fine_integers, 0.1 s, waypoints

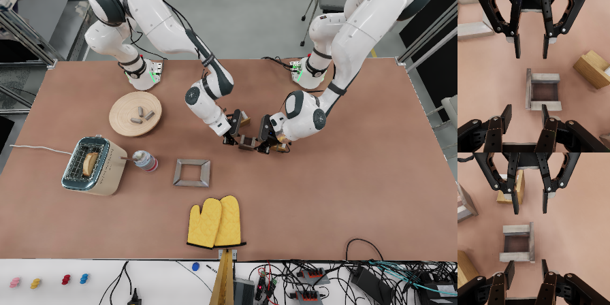R 442 59 93, 11 48 -87, 97 -23 0, 44. L 471 161 94, -11 -49 -87, -97 23 0, 48. Camera 828 28 931, -35 -1 -94, 0 100 -1
44237,5935,9297,-21622,-17194,-5770,4419,47096,16051,9418,16788,-21119,4492,4754

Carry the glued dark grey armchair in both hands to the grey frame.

44790,6902,8155,-21633,-17187,-5786,4403,47002,15395,8201,16874,-21063,4485,4779
